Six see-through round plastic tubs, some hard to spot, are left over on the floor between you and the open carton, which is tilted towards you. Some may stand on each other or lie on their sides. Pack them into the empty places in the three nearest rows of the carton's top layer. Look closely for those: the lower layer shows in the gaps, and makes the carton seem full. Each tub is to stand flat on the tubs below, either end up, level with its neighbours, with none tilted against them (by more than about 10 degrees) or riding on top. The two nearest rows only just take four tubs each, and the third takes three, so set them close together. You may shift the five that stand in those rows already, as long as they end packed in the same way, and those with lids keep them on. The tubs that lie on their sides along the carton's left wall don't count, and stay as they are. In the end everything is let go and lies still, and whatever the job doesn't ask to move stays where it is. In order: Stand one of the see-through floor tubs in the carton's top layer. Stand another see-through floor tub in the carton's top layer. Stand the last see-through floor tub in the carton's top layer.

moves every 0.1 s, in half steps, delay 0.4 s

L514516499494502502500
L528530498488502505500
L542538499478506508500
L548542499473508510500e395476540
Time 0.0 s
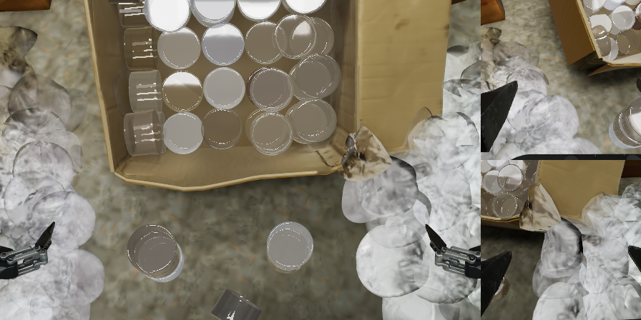C571 R586708302477560577595499530102e589657152 L418706300518559579597504475101e422660153

L550536500471510512500e297398577
L555544490467512512500
L555552482463514515500e287356684
L553552480463514515500e346392708
L547546485465512515500
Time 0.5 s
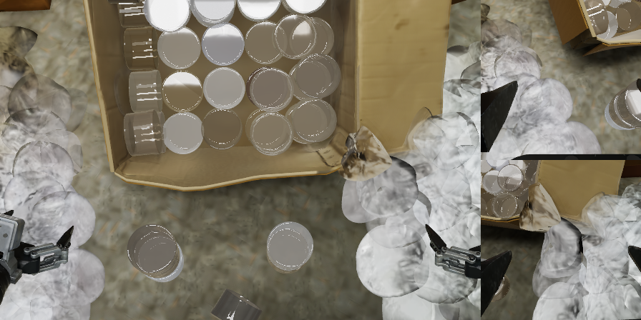C571 R586708302477560577595499530102e589657152 L425715300515573566596505472101e404654165

L541542491467510514500
L538538495469510514500e498272865
L519540491465508521500e555290845
L537550487460510523500e598370802
L558548492461514519500e611452731
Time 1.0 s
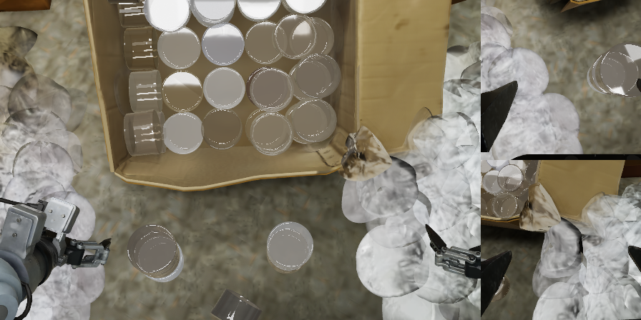C571 R586708302477560577595499530102e589657152 L440726296513591539592503462101e370625213

L552542498467512514500
L538538501469508512500
L538538503471506512500
L536538503473506512500e605506597
L523526506482504507500e579496565
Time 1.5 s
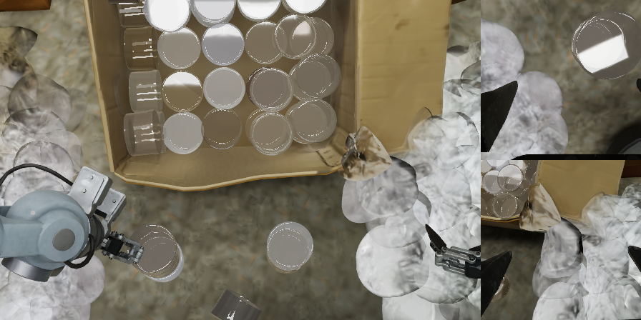C571 R586708302477560577595499530102e589657152 L448736292500600507589503455101e383598272

L513524507486504507500
L508526499484502507500
L514526501486502507500
L512522503490502505500e561500534
L508512503e550488524
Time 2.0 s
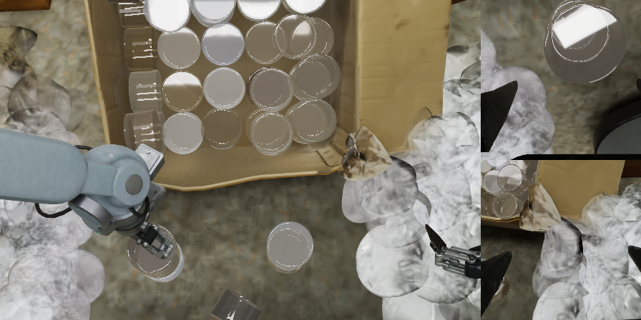C571 R586708302477560577595499530102e589657152 L455743291491599486587500450101e404599293

L498510504498500502500
L496512502496500502500
L500514500e533498514
L502514500496500502500e539494515
L498512502
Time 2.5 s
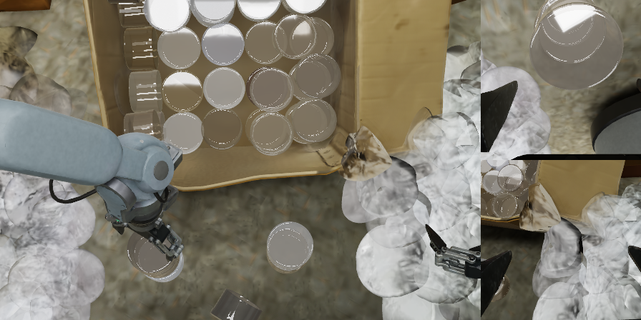C571 R586708302477560577595499530102e589657152 L458747291488597478586499449101e415600300

L498512502496500502500
L500508498e519500507
Le516496505
hold
hold
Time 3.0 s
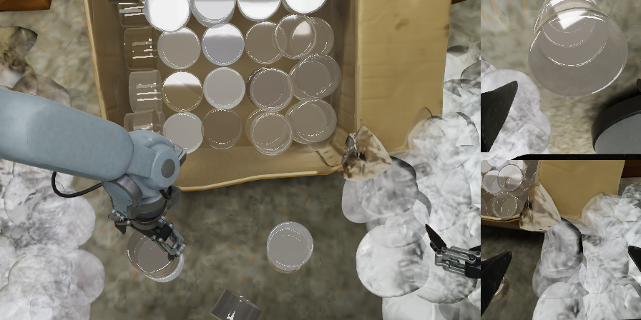C571 R586708302477560577595499530102e589657152 L458750291487596475585498448101e421600303

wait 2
L502510502
L504522504
L502532500
Re520480499 L500536500
Re526474498 L500532498
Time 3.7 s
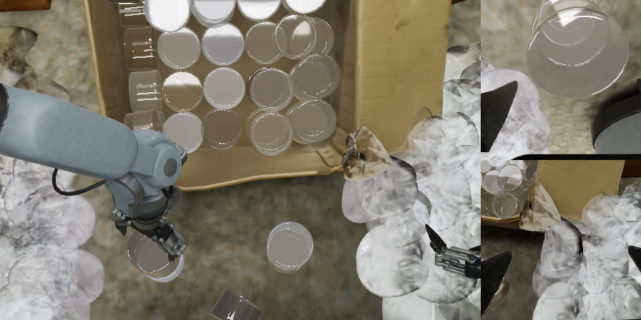C571 R586708302477560577595499530102e590656152 L459751292486596474586498448101e423601304

R498502498 L500526498
R484514499 L500514500502500500475e512506505
R468528500498502500500 L500506500502500500475e512500503
R450540502490506503500e521500511 L498500498500502502481
R442544502482510503500e532510522 L500500496498500500485
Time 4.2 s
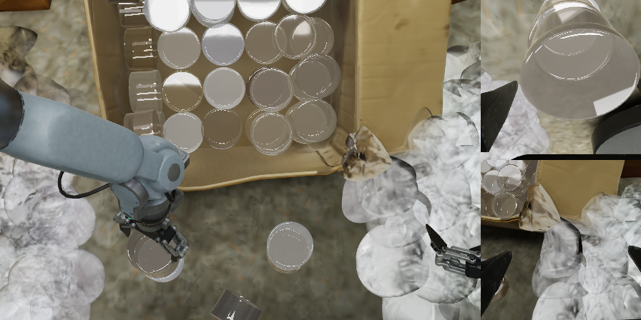C571 R586708302477560577595499530102e592655153 L459758292487596474586498449101e425606305

R450530502486506503500 L500500498498500500485
R450526504484510505500 L504494504500500500485
R452538501474516506500e605492567 L509486509
R440536504472516506500e683454617 L515472515
R443548492464514503500e679462650 L519464519502502500490
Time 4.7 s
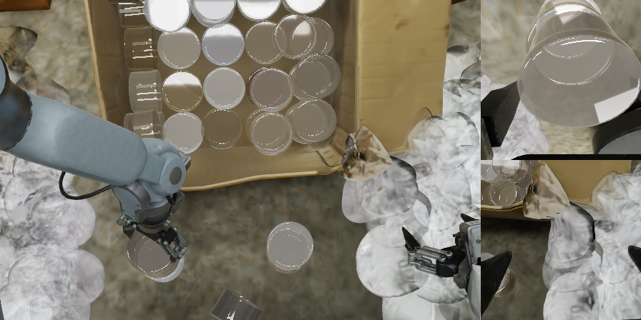C571 R576717302481567572597502524102e598656158 L459759292486596475586498449092e426606306

R441552486462516503500e623504656 L524450524506504502490
R445548488464516501500e569542645 L526438526508506501490
R466528494480508499500 L519456517506506500490
R476520500484508501500 L517458519508506501490
R477530490478514502500e499544568 L518448523512508503490e497464490
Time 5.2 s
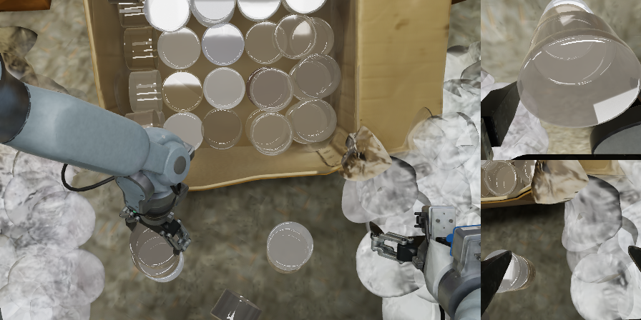C571 R566727303488582556599511505102e617658177 L462752295486596476586500448092e427601305

R472530494478512502500e497542576 L526438532514510501490e495458486
R473532494476512500500 L529442534514508499490
R473532494476514500500 L527444542514510501490
R473530492478512502500e491530573 L525450542514510503490
R475530490476514502500e502514578 L526464552516510503490
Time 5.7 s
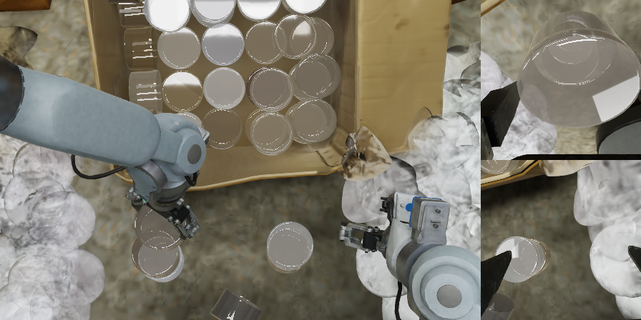C571 R556734302490590541599513494102e621669199 L466739302483598486582507444092e429591303

R481534489474514498500 L527478562516510503490e506500502
R477532490476512500500 L523484565516510503490e500510504
R479532487476514500500e536462610 L521502563516508501490
R487534487474514496500e538450618 L515518567516510501490
R491532489476512496500 L511526563514508503490
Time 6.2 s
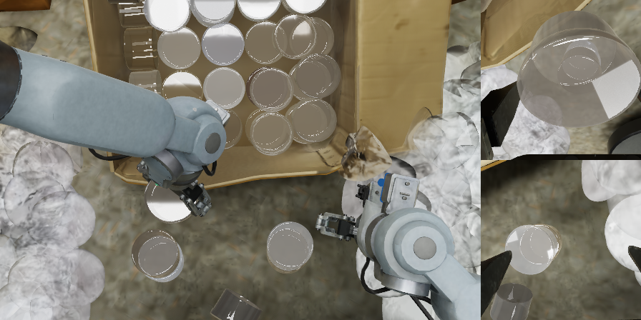C571 R548740302492597525597514480102e618677218 L472729315480598501577517439092e432584301

R489534487476512496500 L502536558514508503490
R483536483472514498500e495480577 L498544556514508503490e499552516
R487534485474514498500e491482569 L493546549512508503490e495556514
R487540487476514498500 L493550547510506501490
R481546481474514498500 L491554545510504501490
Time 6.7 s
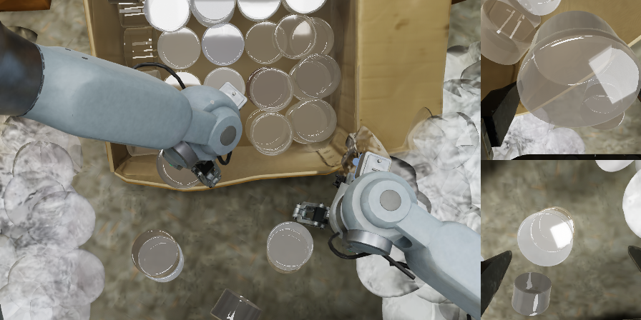C571 R539747302490599508594512467102e618675241 L475733331479596517572527436092e435590304

R480544479474514498500e475504542 L489554539508504501490
R499528484482510495500e495484536 L493532521
R507530485490506495500 L495524516e490534503
R503536482490506497500 L497526518502502500490e488536503
R502540478488506497500e497490518 L495528516
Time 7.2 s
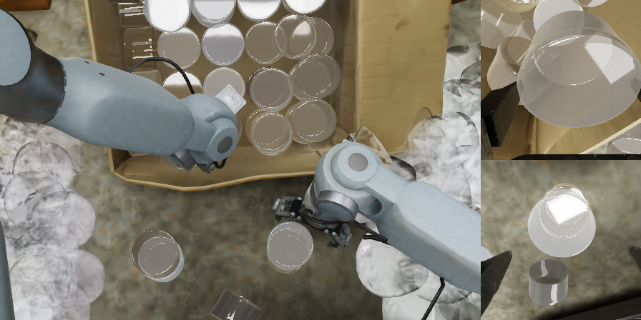C571 R529755301487599490589507456102e613675254 L473745343479594528567534435092e435601307

R506534477490504497500e504482524 L497522514
R515524483492502495500 L497514512
R517522481492504495500 L499514508
R515520481494504496500 L500512506
R515520479494504496500e509480513 L498512504
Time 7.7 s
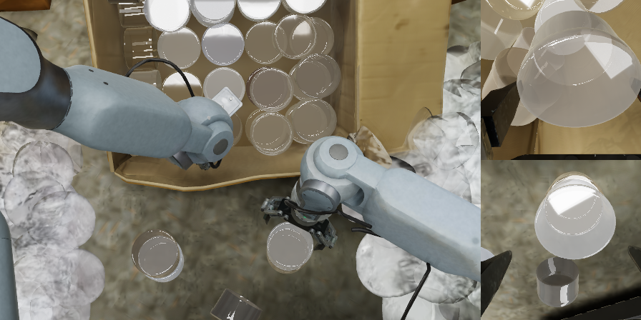C571 R526762301487598487588506453102e611674261 L472751347480593529567535435092e435608308

R516520477492502497500e511476517 L498512506e496518500
R523520482494502494500 L498512506e496518500
R521520482494504494500 L500510506
R519516481494504494500 L500506506
R517512481494502496500e506490504 L502504502
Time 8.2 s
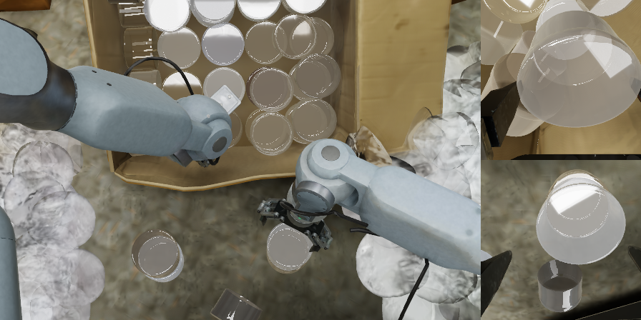C571 R525765301487598486588505453102e610672264 L472754349479593529567535434092e435611308

R519510479494502496500e508490503
R523508482494504494500
R521506480494504496500
R519506481494504496500
R513504487
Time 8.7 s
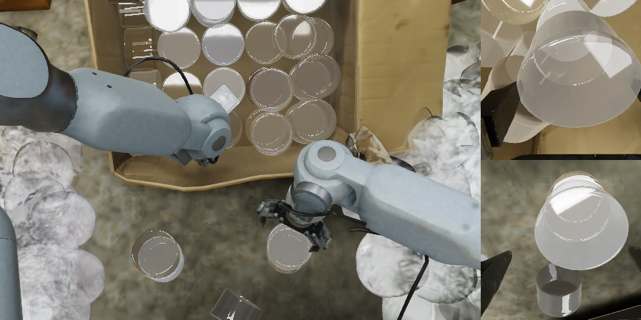C571 R525767301487598486588505453102e610670266 L471755350479593529567535435092e435613308

R505502492
R504502494
R504502496
hold
hold
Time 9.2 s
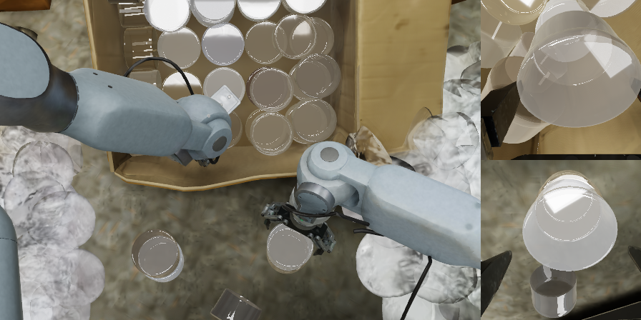C571 R527768299489598484587502452102e611669266 L471755350479593529567535435092e435613308

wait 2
R496512500 L500502504
R494524500 L503504508
R496534500 L503508510
R498538500 L501512510
R500532500 L499514508
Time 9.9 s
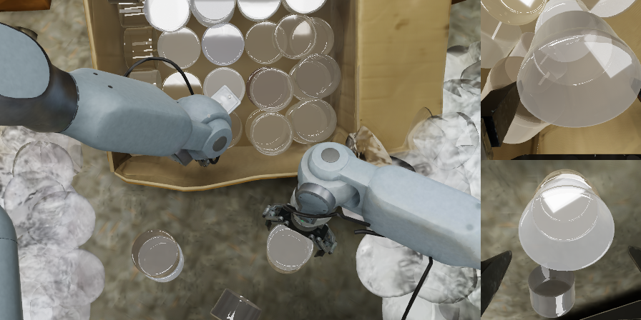C571 R528768299489598484587502451102e611670266 L472756350479593529567535434092e435613308

R500526500 L499514508
R500514502500498500474 L493526511502500502490
R498506502500498500474e499492510 L487540513
R498502504500500500481e501490512 L485546513502500500490
R500502502500500500485 L487544515504498500490
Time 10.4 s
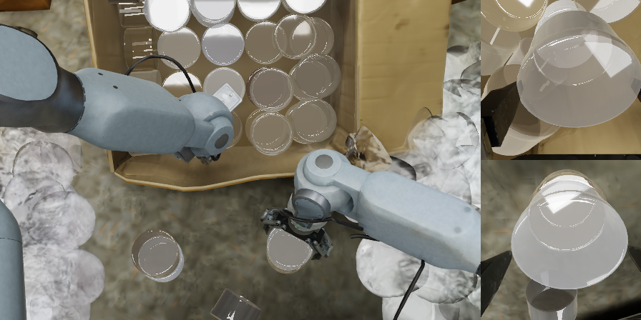C571 R527776299489598483587502451102e609672266 L472758352480593529567535434092e437616308

R498492502502500500484 L491536515
R498482504502500500484 L495530512
R498472504 L495520514
R497464508 L495518510
R493454509 L496510506502500502514
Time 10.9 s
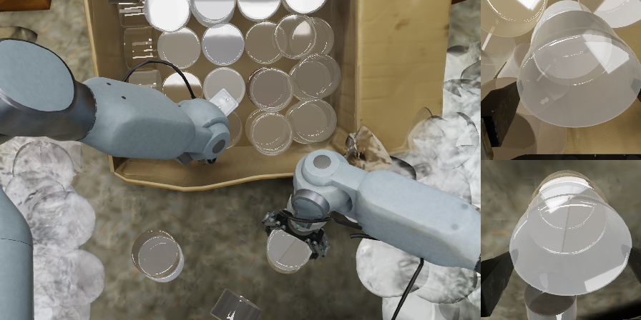C571 R527776298489598483587501451092e609671267 L471768355480593531567537435092e438623309

R491446509504500502490 L496504502502500502510
R487434513506500502490 L496494498500500500509
R485426515508502501490 L496490494
R485444515508500503490 L496490494
R485444515510500503490 L497482490
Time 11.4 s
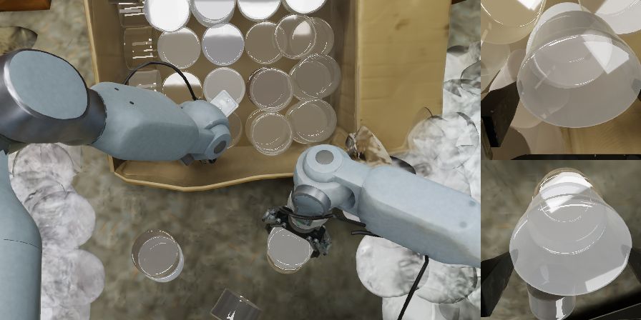C571 R527768299489598484587502451092e611668268 L471771358479592532567537436098e440626308

R485436517510502501490e509470519 L497474484
R481438519510502501490e506468524 L497474488
R480434526514500501490 L501458484
R476424528516500501490 L505438482498498498500
R467416540518502503490 L500412476495494492500
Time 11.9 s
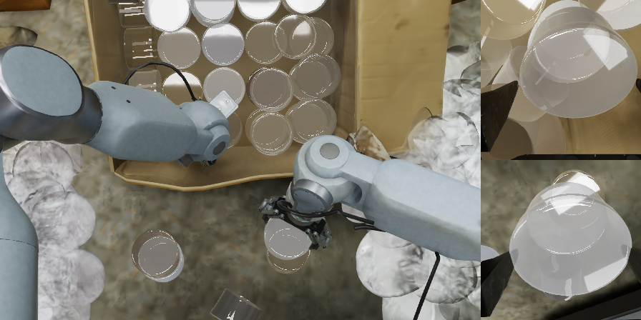C571 R524753302488599491586506450092e613664269 L470768356479593532567537435101e438623308

R461418549518502503490 L492400471493490488500
R462436551516502503490e481464545 L481418461493492488500
R466452551514502503490e481460547 L480440451493494486500
R473464546512500499490 L476458442491494485500
R470478550512502499490 L474466440493494484500
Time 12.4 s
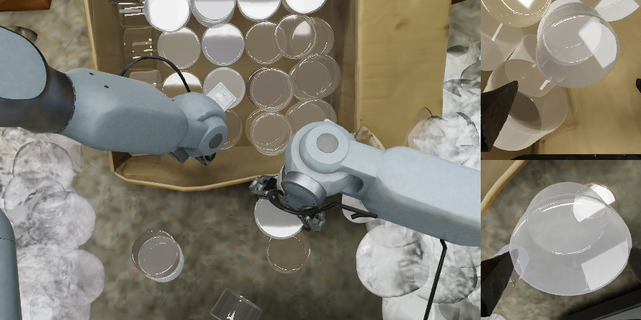C571 R518735310488599503585512449092e612658276 L470751350482594528571532437101e430611307

R468488556514502501490 L471472434491494487500e452452467
R470494556512502501490e474478532 L473478430491494487500e458454467
R472506554510502501490e474478532 L473484434491494489500
R474516556512502499490 L471494426489492491500
R476522554512504499490 L477496425491492493500
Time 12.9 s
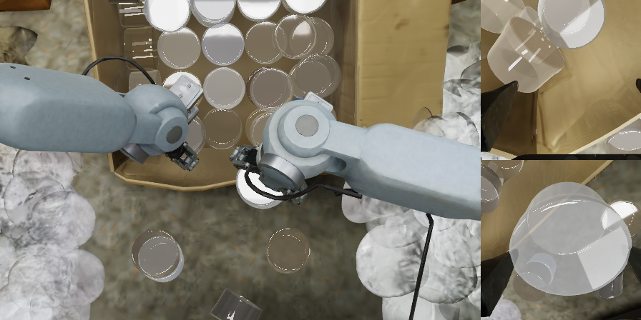C571 R510727322487598515584519450092e606654285 L465741337493598521578518440101e414599299

R476526550512502499490 L481504425492490495500
R477534550510502499490 L484514423490486497500
R479538546510502499490e473500516 L485520425490486499500e483506491
R483542543510502499490e475500514 L489530429490486501500e494518500
R485544545508502499490 L493538430490484501500
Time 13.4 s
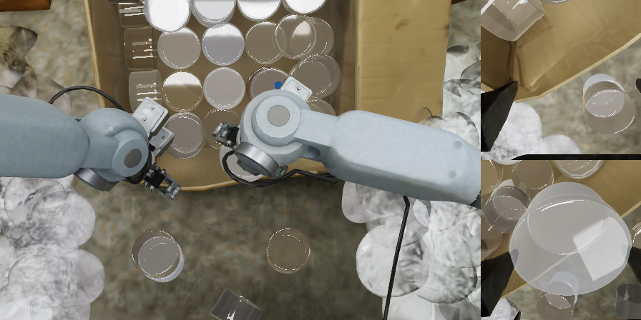C571 R503730336486596525583525450092e599653290 L459738320500599514583508444101e404594293

R485544543508502499490 L495542434490484501500
R489544539506502500490 L500550440492486501500
R490544533 L502556450492486501500
R492540531 L505556454492486501500
R495524520502500500490 L502534478496492502500
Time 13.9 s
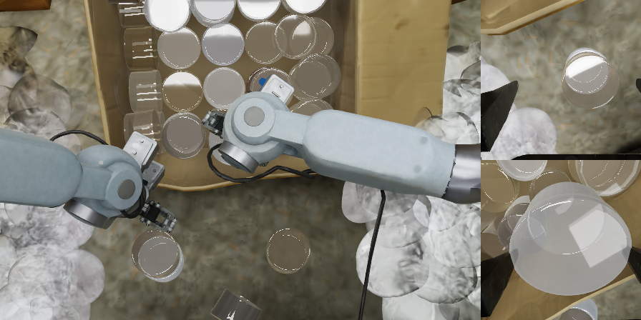C571 R498740347486593533582529451092e593655292 L457746304499600506589503455101e402599293

R497520516 L503530484496496500500
R497520514 L505530492498494498500
R497520514 L503532488498494498500
R497516512 L503526490
R497510510 L502518494498498500500
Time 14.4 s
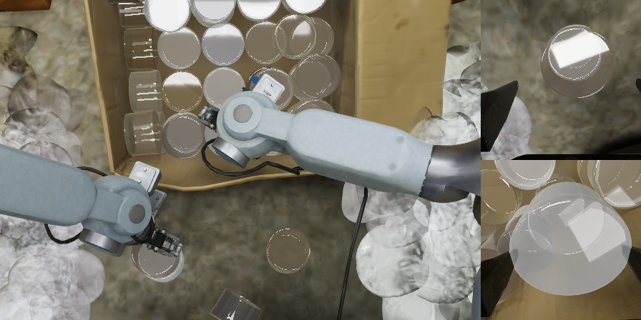C571 R496748352486593534582530451092e588658293 L459756295499600501593502463101e404609296

R499510508 L502514496
R499508508 L502512498
R498508506 L502514498498498500500
R497508508 L500512500
R497508508 L500512498
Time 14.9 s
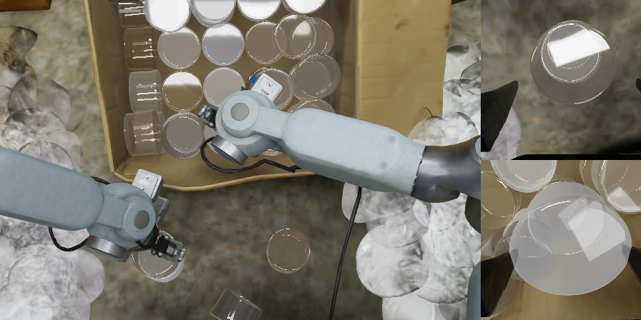C571 R495752355486593534582530451092e586660293 L459762294499600500594500465101e405614297

R499508508 L500512496500498498500
R498504506 L500510498
R498502502 L498504500
hold
hold
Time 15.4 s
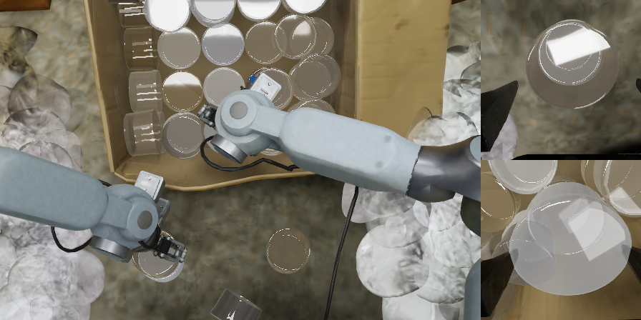C571 R495754356486593534582530451092e585660293 L460765293500600499594500466101e406616297

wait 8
R500506504 L494512502
R500514506 L492524505
R502518506 L494534502
R502520506 L498538502
R501530512 L500534500e527518514
R501540518 L500526500e529510516
